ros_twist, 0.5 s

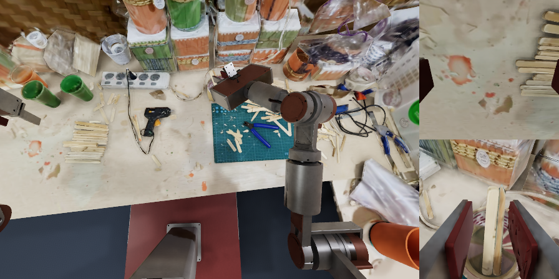R 609 -163 110, 66 44 -60, 56 -83 0, 24. L 460 420 121, -4 0 -100, 2 -100 0, 84. Camera 259 -109 609, 27 -3 -96, -2 -100 3

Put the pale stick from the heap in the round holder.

right_twist: {linear: {x: -0.064, y: -0.144, z: 0.006}, angular: {x: -0.42, y: 0.32, z: 0.94}}
right_gripper: {position: 0.023}
left_twist: {linear: {x: 0.000, y: 0.000, z: 0.000}, angular: {x: 0.00, y: 0.00, z: 0.00}}
left_gripper: {position: 0.084}
